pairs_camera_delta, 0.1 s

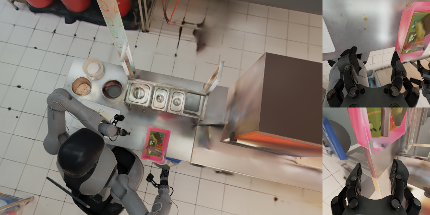R 23 448 1437, 2 -64 77, 27 -73 -62, 67. L -273 187 1438, 31 19 93, 93 13 -33, 73. Camera 1607, 0 -24 -97

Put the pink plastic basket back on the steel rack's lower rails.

R: position x=-34 y=+4 z=+23 rotation rx=+12.0 ry=+6.4 rz=+1.1 grip=+13 | L: position x=+0 y=+0 z=+0 grip=+1
